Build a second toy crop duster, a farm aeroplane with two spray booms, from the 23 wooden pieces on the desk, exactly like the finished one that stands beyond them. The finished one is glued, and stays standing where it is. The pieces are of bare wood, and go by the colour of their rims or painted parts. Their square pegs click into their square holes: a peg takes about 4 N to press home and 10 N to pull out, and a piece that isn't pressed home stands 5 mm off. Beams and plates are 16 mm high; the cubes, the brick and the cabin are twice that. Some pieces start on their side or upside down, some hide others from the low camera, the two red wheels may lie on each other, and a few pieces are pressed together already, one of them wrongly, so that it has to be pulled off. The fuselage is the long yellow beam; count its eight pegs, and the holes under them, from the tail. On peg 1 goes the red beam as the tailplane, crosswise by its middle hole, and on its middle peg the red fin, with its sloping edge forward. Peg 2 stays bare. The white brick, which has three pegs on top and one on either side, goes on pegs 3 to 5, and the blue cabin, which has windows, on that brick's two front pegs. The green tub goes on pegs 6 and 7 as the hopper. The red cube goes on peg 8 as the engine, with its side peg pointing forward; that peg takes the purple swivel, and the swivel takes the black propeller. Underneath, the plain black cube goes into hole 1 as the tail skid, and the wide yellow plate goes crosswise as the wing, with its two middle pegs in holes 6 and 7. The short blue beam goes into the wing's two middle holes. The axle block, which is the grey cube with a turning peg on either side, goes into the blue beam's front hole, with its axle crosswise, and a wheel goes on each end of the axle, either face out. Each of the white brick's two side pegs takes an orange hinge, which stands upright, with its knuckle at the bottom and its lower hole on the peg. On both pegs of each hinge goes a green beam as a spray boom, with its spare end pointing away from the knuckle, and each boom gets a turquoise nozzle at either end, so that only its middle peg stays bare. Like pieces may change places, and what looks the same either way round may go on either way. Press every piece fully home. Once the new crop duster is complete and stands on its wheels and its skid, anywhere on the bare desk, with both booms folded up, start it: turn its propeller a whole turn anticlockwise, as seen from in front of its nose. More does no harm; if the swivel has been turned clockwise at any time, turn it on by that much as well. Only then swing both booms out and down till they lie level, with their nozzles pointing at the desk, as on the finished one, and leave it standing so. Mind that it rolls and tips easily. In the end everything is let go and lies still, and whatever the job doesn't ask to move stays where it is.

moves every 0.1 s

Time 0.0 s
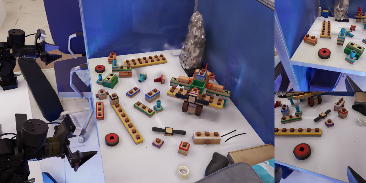C539 R462663387580538547549505413088 L411656517591522534535498406088

R506492510498500503500 L511495496499502504500
R513483520496501507500 L523490491498505509500
R520468526496503505500 L530479490499505508500
R517472517500503500500 L520480496
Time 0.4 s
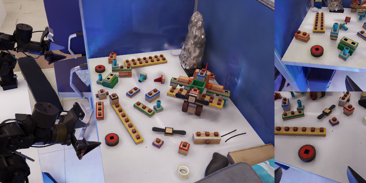C539 R465659393575549544549503413088 L418654513590534527529499404088

R515477516499503501500 L519484496500502504500
R516478521497503505500 L523485494499503508500
R519471526496503506500 L529482490498505509500
R512481515498503504500 L518489495499502506500
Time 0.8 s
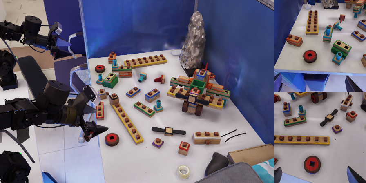C539 R471651401573556540547502412088 L427649510588543521523501403088

R511484515497503505500 L517491494499502507500
R514481519495502507500 L522489492499504509500
R518475525495502507500 L528484490498505510500
R511483515497502504500 L517490493499503507500
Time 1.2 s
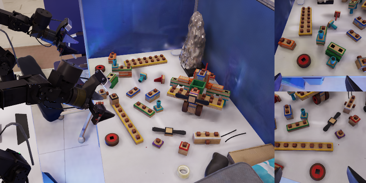C539 R476645409568564536546501411088 L436645507583553516518501402088

R510486515497502505500 L517492492499504508500
R513482518496503507500 L521490491498504510500
R515477522496503507500 L525486490498505509500
R510484514496502505500 L516491492498504507500
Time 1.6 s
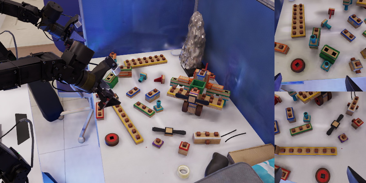C539 R481638416563571531545500411088 L444642504578562511513501401088

R504493505497502503500 L513494493499503507500
R501497500 L513493493499503507500
R501497499 L512493494499503505500
R502496500 L509494495499503504500
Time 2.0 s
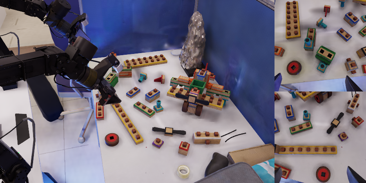C539 R481638417561574529544499410088 L449640502573568507509500400088

R502496500 L507495496499502504500
R502496500 L507495496500502503500
R502497500 L506495497500502503500
R501498500 L505495497500502503500
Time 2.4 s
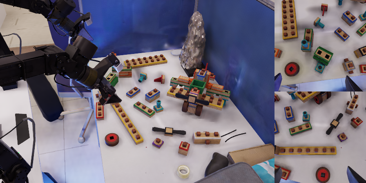C539 R481638417562573529543499410088 L452638501570571505507500400088

L505495497500502503500
L504496497
L502498498
L500498499
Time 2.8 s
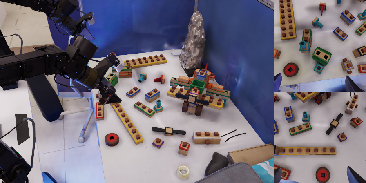C539 R481638417562573529543499410088 L453638500568573504506500400088

L500497500
L499497500
L500497499
L500498499
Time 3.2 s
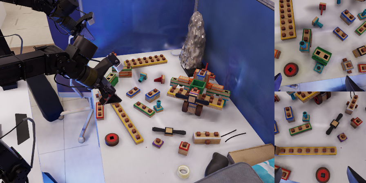C539 R481637417562573529543499410088 L453638500568573504506500400088

L500498500
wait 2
L499514501500505501491
L498529502500510502491
L499533500500511503495
